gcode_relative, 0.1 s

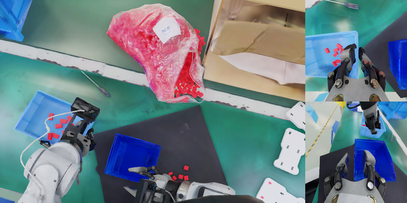R 245 53 64, 46 83 -31, 89 -45 11, 42. L 403 148 45, 48 -24 -84, -61 -78 -12, 5. Camera 201 -2 1025, 25 -5 -97, -20 -98 0

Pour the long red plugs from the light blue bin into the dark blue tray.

T1 G91 G1 X1.8 Y-12.7 Z17.4 A2.6 B-0.7 C0.5 S46.1
T2 G91 G1 X-4.3 Y-4.4 Z11.2 A-1.9 B0.4 C-0.7 S0.0
